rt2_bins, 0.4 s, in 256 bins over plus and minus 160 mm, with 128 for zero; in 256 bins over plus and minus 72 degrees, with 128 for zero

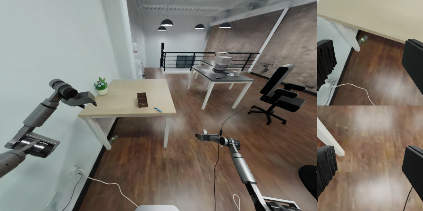R 672 -402 -87, 66 0 -75, 1 -100 1, 72. L 719 536 217, 54 21 -81, 37 -93 1, 72. Base. Camera 167 2 631, 80 0 -60, 0 -100 1

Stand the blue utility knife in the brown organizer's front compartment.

0 128 128 128 128 128 128 1 128 128 128 128 128 128 1 139 116 124
